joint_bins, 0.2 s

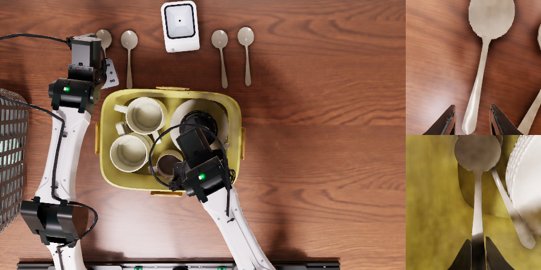R joints 28 114 91 -74 3 -67, 308 -97 107, -10 -11 -99, 99 10 -12, 12. L joints -7 145 129 -57 -5 -19, 561 200 55, 29 7 -95, 23 -97 0, 26. Camera 458 -52 1018, -7 -1 -100, 1 -100 1

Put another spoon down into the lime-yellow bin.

128 128 128 128 128 128 0 128 128 128 128 128 128 76
